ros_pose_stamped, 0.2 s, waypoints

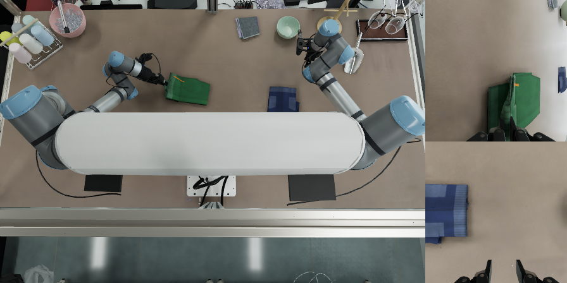R 573 -517 138, 0 0 -100, 100 -10 0, 42. L 488 262 56, -13 -70 -71, -13 -69 71, 12. Camera -143 -22 1530, 20 1 -98, 0 -100 -1
right_pose: {position: {x: 0.5732, y: -0.5166, z: 0.1382}, orientation: {x: -0.741, y: -0.672, z: 0.001, w: 0.001}}
right_gripper: {position: 0.0417}
left_pose: {position: {x: 0.4879, y: 0.2617, z: 0.0558}, orientation: {x: 0.919, y: -0.087, z: -0.037, w: 0.382}}
left_gripper: {position: 0.0118}

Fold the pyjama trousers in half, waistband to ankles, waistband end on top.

right_pose: {position: {x: 0.5732, y: -0.5165, z: 0.1382}, orientation: {x: -0.741, y: -0.672, z: 0.002, w: 0.001}}
right_gripper: {position: 0.0422}
left_pose: {position: {x: 0.4879, y: 0.2607, z: 0.0598}, orientation: {x: 0.919, y: -0.087, z: -0.037, w: 0.382}}
left_gripper: {position: 0.0000}
